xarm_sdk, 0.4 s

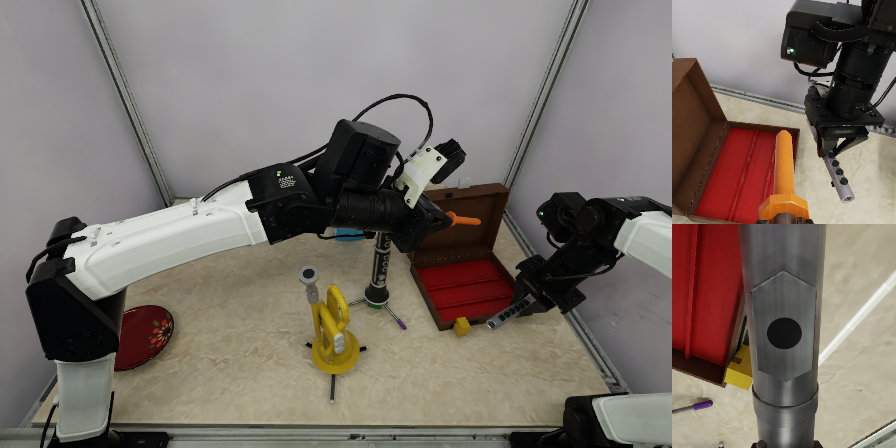R 205 -348 143, 9 22 -97, -85 -49 -19, 20. L 207 -150 356, 32 -87 -38, -94 -35 0, 10. Camera -170 7 659, 77 0 -64, 0 -100 0
right.set_servo_cartesian([204.7, -347.9, 142.5, -168.9, 8.3, -58.6])
right.set_gripper_position(177)
left.set_servo_cartesian([207.5, -150.2, 355.8, -179.7, -67.7, -69.9])
left.set_gripper_position(87)

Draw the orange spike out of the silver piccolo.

right.set_servo_cartesian([169.2, -359.5, 92.2, -178.8, 1.9, -50.5])
right.set_gripper_position(74)
left.set_servo_cartesian([208.6, -153.4, 352.1, -179.8, -67.5, -69.8])
left.set_gripper_position(23)
